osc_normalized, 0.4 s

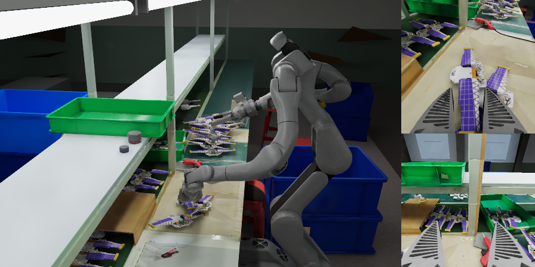R 334 -254 340, 92 1 -39, 0 -100 -1, 119. L 410 122 53, 19 -68 -70, -95 -32 5, 70. Camera 104 1778 1013, 14 -93 -34, -99 -15 0

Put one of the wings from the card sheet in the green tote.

[0.000, 0.000, 0.000, 0.000, 0.000, 0.000, -0.98, 0.003, -0.023, -0.056, 0.000, 0.000, 0.000, -0.15]
